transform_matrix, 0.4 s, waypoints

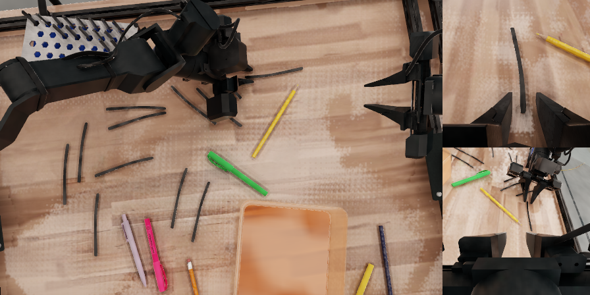R 130 -272 119, 25 74 -62, 93 -2 35, 29. L 220 -84 14, -5 -78 -63, -100 6 1, 21. Camera 5 -8 699, 11 -1 -99, -11 -99 0
right matrix: -0.249 0.935 0.254 0.130 0.673 -0.021 0.739 -0.272 0.696 0.354 -0.624 0.119; gripper: 0.029
left matrix: -0.027 -0.998 -0.051 0.220 -0.628 0.057 -0.776 -0.084 0.778 0.011 -0.629 0.014; gripper: 0.021

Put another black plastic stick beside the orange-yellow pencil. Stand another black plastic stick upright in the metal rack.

right matrix: -0.248 0.936 0.251 0.129 0.671 -0.021 0.741 -0.272 0.699 0.352 -0.622 0.119; gripper: 0.030
left matrix: -0.020 -0.999 -0.050 0.220 -0.626 0.052 -0.778 -0.085 0.780 0.015 -0.626 0.010; gripper: 0.000
